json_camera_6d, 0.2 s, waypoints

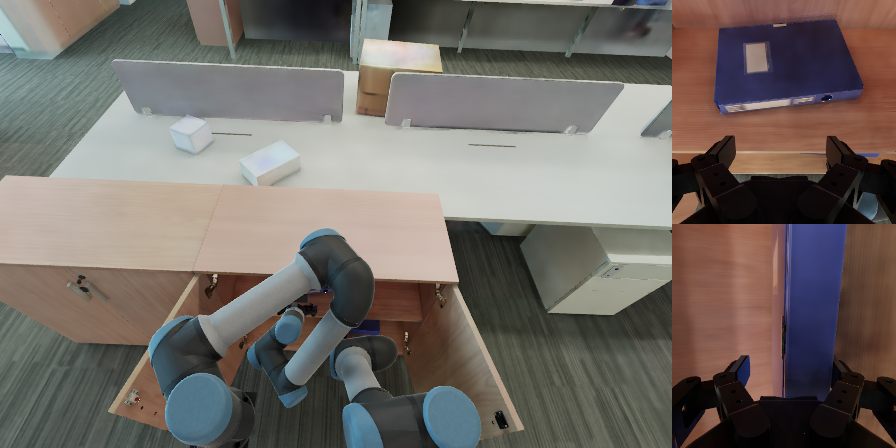R 40 545 1705, 6 -48 87, -3 87 48, 71. L -145 319 1249, 0 -1 100, 100 4 0, 85. Camera 1757, 3 -62 -78
{"right": {"position": [0.040, 0.545, 1.705], "rotation": [0.998, 0.059, -0.039, -0.032, 0.875, 0.484], "gripper": 0.071}, "left": {"position": [-0.145, 0.319, 1.249], "rotation": [0.043, -0.999, -0.014, 0.999, 0.042, 0.002], "gripper": 0.085}}

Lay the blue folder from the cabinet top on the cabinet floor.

{"right": {"position": [0.037, 0.562, 1.725], "rotation": [0.992, 0.008, 0.127, -0.047, 0.951, 0.307], "gripper": 0.085}, "left": {"position": [-0.145, 0.318, 1.248], "rotation": [0.042, -0.999, -0.015, 0.999, 0.042, -0.001], "gripper": 0.085}}
